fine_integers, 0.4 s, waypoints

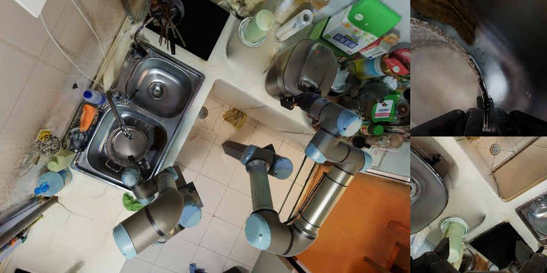R 373 -323 618, 47 -1 -88, -1 100 -1, 88. L 298 435 99, 5 -1 -100, -99 9 -5, 7. Camera 478 213 1555, -14 -15 -98, -39 -90 19
37331,-32266,61798,-115,26539,-157,8758,29784,43507,9930,-20979,22953,-563,663

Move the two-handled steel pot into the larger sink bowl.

37331,-32266,61798,-115,26540,-157,8760,29769,43505,9404,-21001,22947,-557,20
